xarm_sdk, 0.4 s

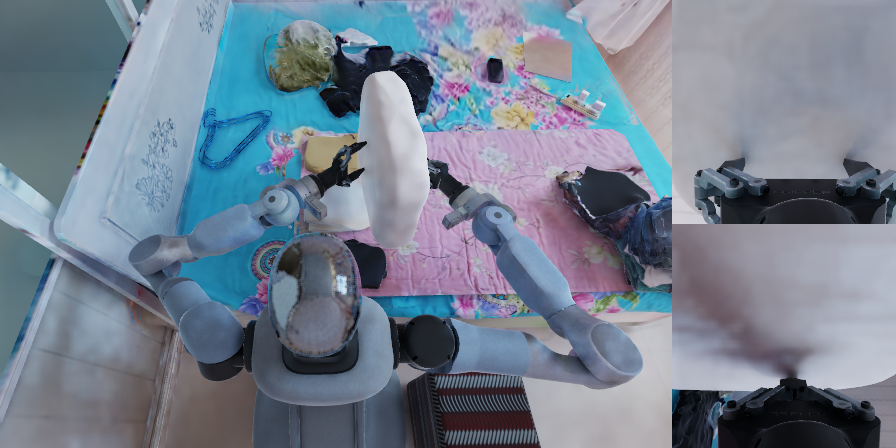R 532 -261 432, 82 57 1, -1 0 100, 0. L 525 -126 432, 60 -80 -4, -7 -1 -100, 103. Camera -148 -27 1231, 49 -1 -87, -2 -100 0
right.set_servo_cartesian([531.7, -260.5, 431.6, 89.6, 0.5, 124.5])
right.set_gripper_position(0)
left.set_servo_cartesian([525.0, -125.5, 432.0, -92.2, -3.4, -142.8])
left.set_gripper_position(850)

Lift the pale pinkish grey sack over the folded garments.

right.set_servo_cartesian([514.7, -171.2, 445.1, 88.8, 0.9, 132.5])
left.set_servo_cartesian([515.9, -84.3, 442.7, -91.8, -3.2, -140.9])
